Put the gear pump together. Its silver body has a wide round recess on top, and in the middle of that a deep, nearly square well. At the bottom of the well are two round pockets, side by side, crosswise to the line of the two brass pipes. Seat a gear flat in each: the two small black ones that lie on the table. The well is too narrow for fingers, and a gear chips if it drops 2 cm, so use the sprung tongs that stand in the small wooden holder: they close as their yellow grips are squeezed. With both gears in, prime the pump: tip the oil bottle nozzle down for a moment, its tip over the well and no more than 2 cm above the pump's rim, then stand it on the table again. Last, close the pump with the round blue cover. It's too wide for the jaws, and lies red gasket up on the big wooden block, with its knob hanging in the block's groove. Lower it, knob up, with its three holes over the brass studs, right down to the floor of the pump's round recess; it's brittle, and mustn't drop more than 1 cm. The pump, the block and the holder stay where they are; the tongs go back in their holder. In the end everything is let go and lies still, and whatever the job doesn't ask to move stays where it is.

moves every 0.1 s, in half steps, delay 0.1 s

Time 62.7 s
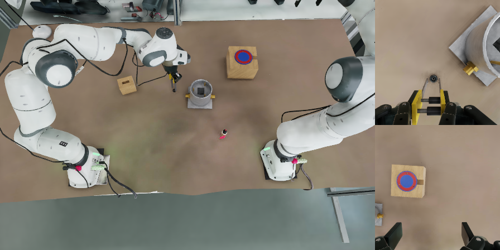C569 R624667452501600505600499507087e622622332 L477761419505600502568498427040e384642357

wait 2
L501506503
L502512501
L502512501
L501516503
L503520504
L503518506
L505516507
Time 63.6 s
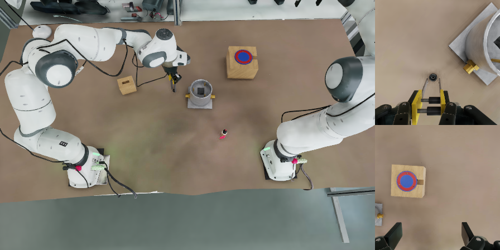C569 R624667452501600505600499507087e622622332 L477762418505600502568498427040e384642357

L504514509
L506512510
L506512510
L506512510
L505512507
L506512506
L505510503
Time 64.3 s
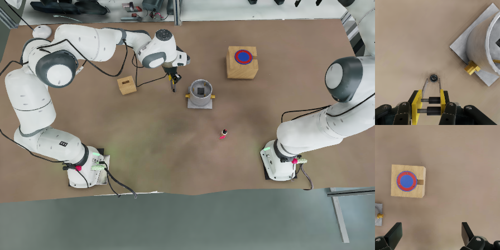C569 R624667452501600505600499507087e622622332 L477763419506600502568498427040e384643357

L505506503
L505502503
L505498503
L505496503
L504496502
L504496502
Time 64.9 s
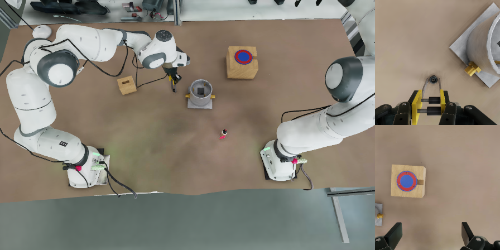C569 R624667452501600505600499507087e622622332 L477764419506600502568497427040e384643358

hold
hold
hold
hold
hold
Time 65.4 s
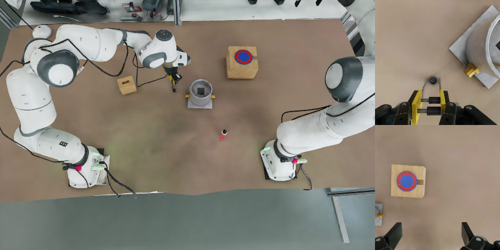C569 R624667452501600505600499507087e622622332 L478764419506600502568497427040e384644358

hold
hold
hold
hold
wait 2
L500500500502498501460
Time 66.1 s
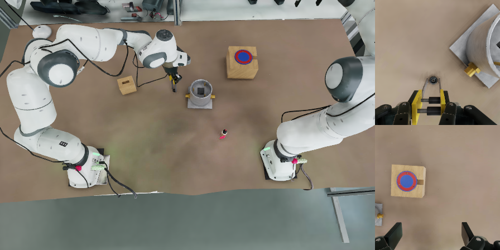C569 R624667452501600505600499507087e622622332 L477764419506600502568497427040e384644358

L500500500502498501460
L500500500502498501461
L498500499500500500468
L498500499500500500468
L498500499500500500468
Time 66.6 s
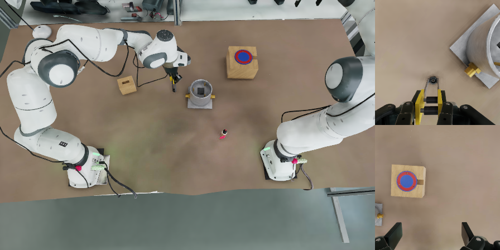C569 R624667452501600505600499507087e622622332 L477764419505600502569498427032e385643358

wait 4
L498480499
L498460499
L498440499
L497424496
L498434492
L496452486
L495472484
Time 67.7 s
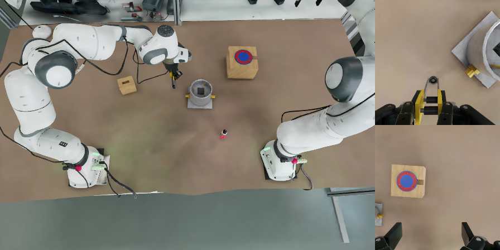C569 R624667452501600505600499507087e622622332 L478755421504600505569501427032e384642356

L496486482493500496490
L496490482493500496490
L496490482493500496490
L494490485495500497490
L494492490
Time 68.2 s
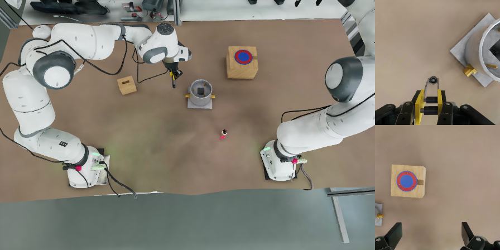C569 R624667452501600505600499507087e622622332 L478754420505600503570499428032e384641355

L493494492
L494496494
L497498496
hold
hold
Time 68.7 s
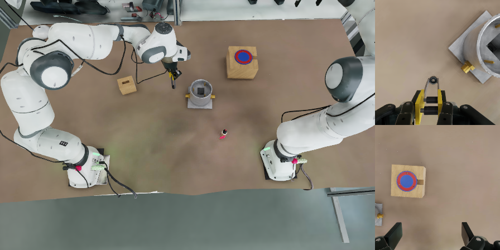C569 R624667452501600505600499507087e622622332 L477753419505600503569498428032e383640354

hold
L504502502
L503502504
L504502502
L504502502
L504502502
L503502504
L504502502
L504502502
L504502502
L504502502
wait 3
L507478499500492500490
L515454497500482500490
L536422493500466500490
L553394483499454502490
L571384475501448503490
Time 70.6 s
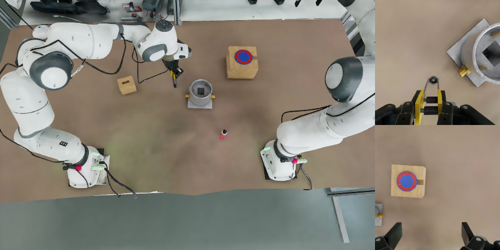C569 R624667452501600505600499507087e622622332 L481747419507600503577496436032e384639352

L583384470501446503490
L593398469500444504490
L598414472500444504490
L598438476498448504490
L598460484498450504490
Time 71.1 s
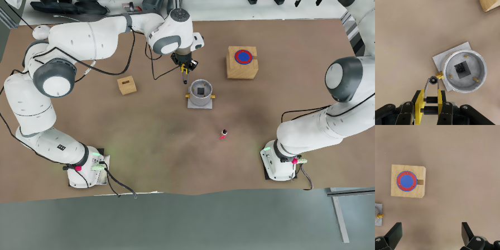C569 R624667452501600505600499507087e622622332 L498727411506600506593497463032e392640349

L588482494498456504490
L584512501498456504490
L584532505500454504490
L564536513503460506490
L546552516505468507490
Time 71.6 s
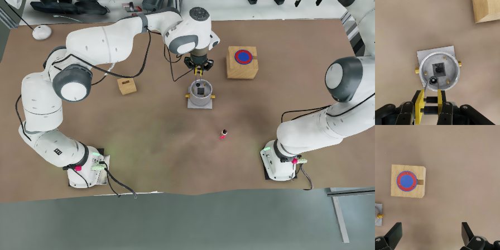C569 R624667452501600505600499507087e622622332 L514726405505600503599495486032e402647350

L527558522506476506490
L512550525506482506490
L503546527507486504490
L502538526509490505490
L500534525509492505490
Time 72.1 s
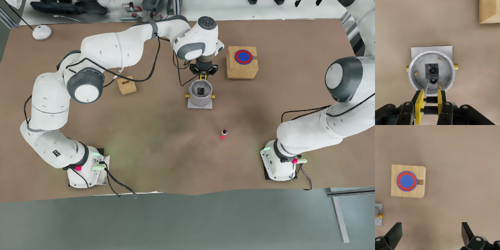C569 R624667452501600505600499507087e622622332 L518735405504600502600496494032e407653351

L500528521509492505490
L500526521510492503490
L498524520510492503490
L497526519511494504490
L495524518511494506490
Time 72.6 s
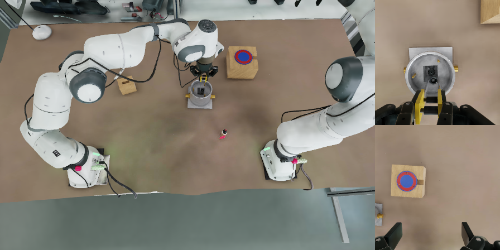C569 R624667452501600505600499507087e622622332 L518739405505600502600495494032e408655352

L495524518511494506490
L495524518509494505490
L495520518509492505490
L495516518509492505490
L495512518509494505490
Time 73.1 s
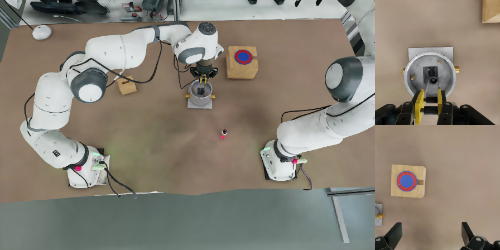C569 R624667452501600505600499507087e622622332 L518742405504600502600496495032e408656353

L495510518510494503490
L495508518510494503490
L495508518509494505490
L495508513507494504490
L498506508505496503490
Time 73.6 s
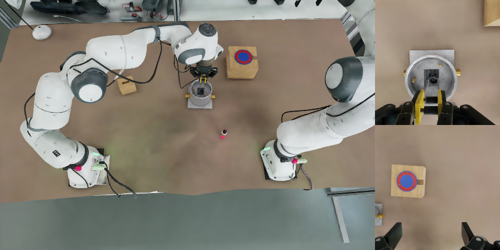C569 R624667452501600505600499507087e622622332 L518742407503600505600497496032e409656353

L500502504
hold
hold
hold
hold
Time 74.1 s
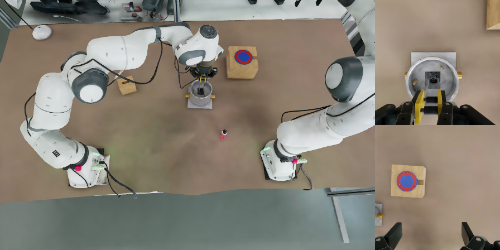C569 R624667452501600505600499507087e622622332 L517743407502600506600498497032e409656353

L501504503
L501510503
L500514504
L500520504
L501522503
L501524503
L501522503
L499522502
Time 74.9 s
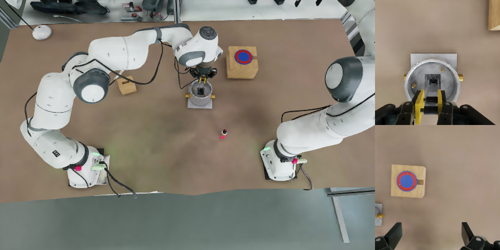C569 R624667452501600505600499507087e622622332 L517747408502600506600498498032e409657353

L498520504
L498520504
L498522504
L499522502
L497522501
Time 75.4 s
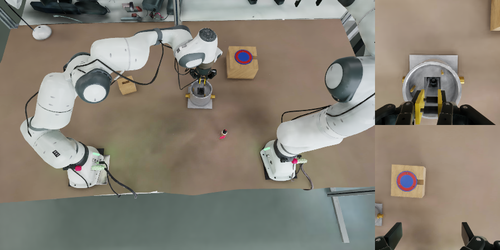C569 R624667452501600505600499507087e622622332 L517750410502600506600498498032e410659354

L497522501
L497522501
L496522503
L496522503
L496522503
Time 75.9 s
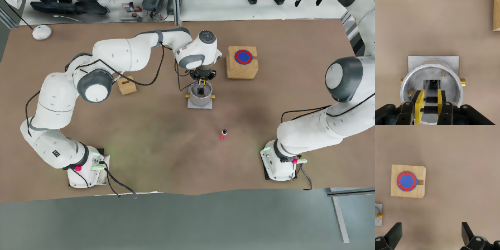C569 R624667452501600505600499507087e622622332 L517754410502600506600498498032e411660355

L496522503
L495522504
L495522504
L494522506
L494522506
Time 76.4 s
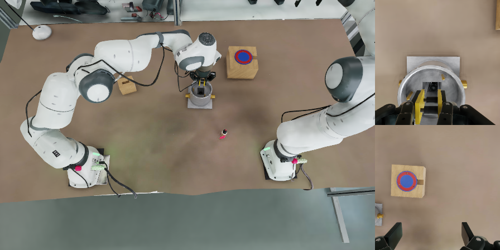C569 R624667452501600505600499507087e622622332 L517757411502600506600498498032e411662356

L496522507
L495520504
L496518503
L496514503
L496512503
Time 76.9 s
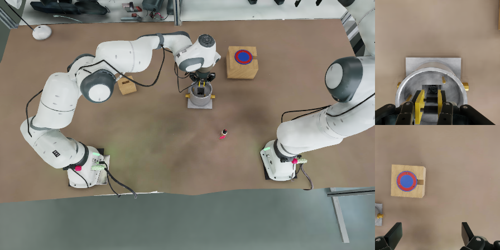C569 R624667452501600505600499507087e622622332 L517759411502600506600498498032e411663356

L496512503
L496512503
L496512503
L497512501
L496512500
L496512500
L494512499500488500490
L492512498500476500490
L491512495500462500490
L489514494499454502490
L490514492499478502490
L490514492497506501490
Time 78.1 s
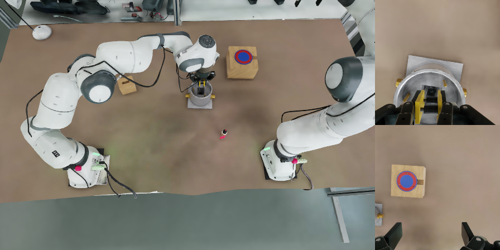C569 R624667452501600505600499507087e622622332 L517759411501600508599497516032e412662355

L492514493497528501490
L492514493496542500490
L492514493496552500490
L492514493496556500490
L493514492496554500490
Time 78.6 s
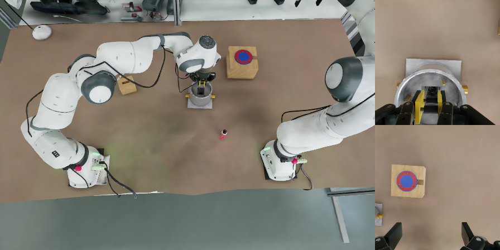C569 R624667452501600505600499507087e622622332 L518759412502600508600498495032e412662355

L493514492496552500490
L492514493496522500490
L491512495496492500490
L493510496496472500490
L493502496496462498490
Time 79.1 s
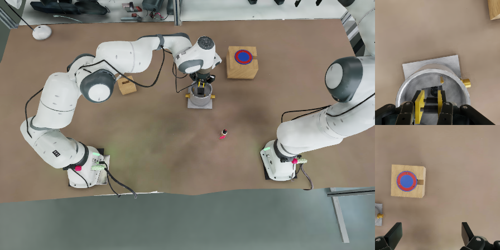C569 R624667452501600505600499507087e622622332 L517761411503600508599498485032e411662356

L493502496496472500490
L494502494496482500490
L497502494496492500490
L497502494497494501490
L497502494
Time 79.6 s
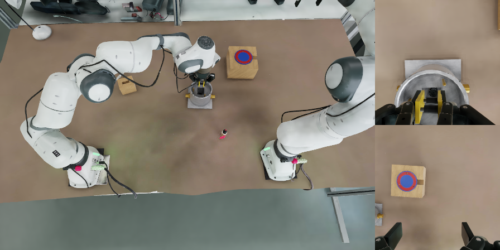C569 R624667452501600505600499507087e622622332 L517761412503600508600498496032e411662356

L497502494
L497502494
L497502494
L497502494497498501514
L497502494497498501508
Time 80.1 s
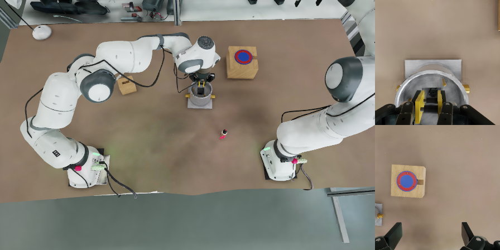C569 R624667452501600505600499507087e622622332 L517761412503600508600498496032e411662356

L497502494497498501508
L497502494
L499500490
L498500492
L498500492
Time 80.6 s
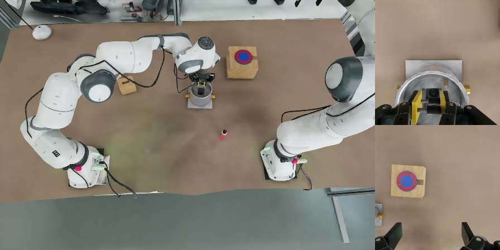C569 R624667452501600505600499507087e622622332 L517761412502600508600498497040e411663356

L498500492
L497500494
L497500494
L497498496
L496494498
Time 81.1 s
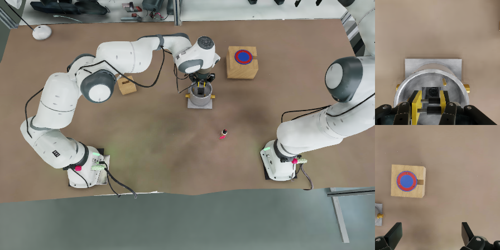C569 R624667452501600505600499507087e622622332 L517761411503600507600498498040e411663356

L498488499
L497482501
L499478502
L499466497
L501454494
L502440492
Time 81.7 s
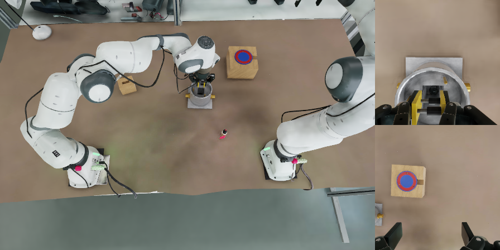C569 R624667452501600505600499507087e622622332 L517760410502600506600498498040e411662355

L502430492
L500416496
L501406498
L502394501
L504386502
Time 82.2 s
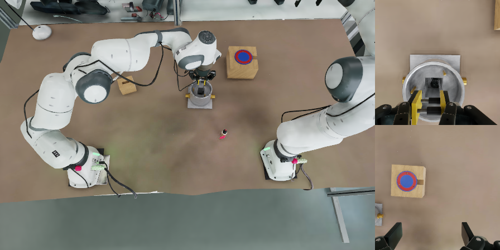C569 R624667452501600505600499507087e622622332 L516749409502600507600499499040e410657353

L505382496
L506382489
L505410482498506499500
L506438481498506499500
L505462482498506499500
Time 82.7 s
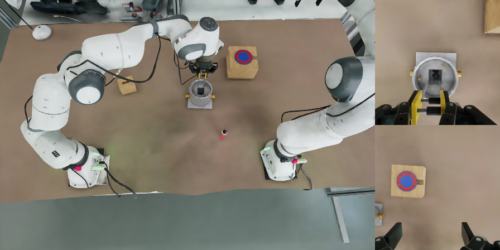C569 R624667452501600505600499507087e622622332 L516732406501600507600499499040e408653350

L506476485
L503480486
L501478487
L500478488
L498478492
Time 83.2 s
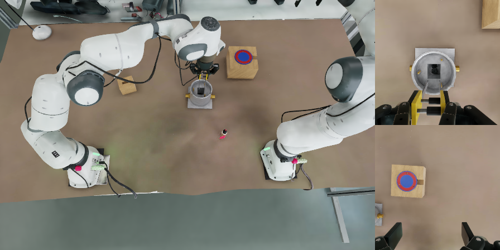C569 R624667452501600505600499507087e622622332 L517731403501600506600499498040e408652349

L496480495
L495480497
L495482497
L496484500
L496488500
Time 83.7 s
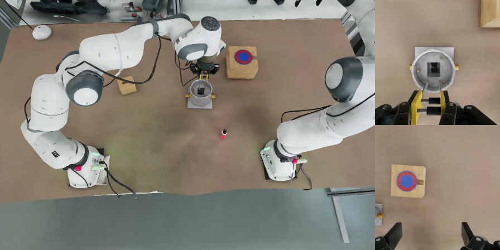C569 R624667452501600505600499507087e622622332 L517729402502600506600498498040e408651348

L496494503
L495500504
L497504505
L500504504
hold
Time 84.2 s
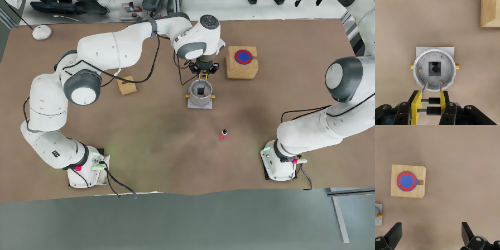C569 R624667452501600505600499507087e622622332 L516728402502600505600499498040e407650348

L504500500
L504500500
L504500502
L503500504
L503500504
L503500504
L503500504
L503500504
L503500504
L503500504
L503500504
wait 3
L476500507503498499500
L449498513503496499500
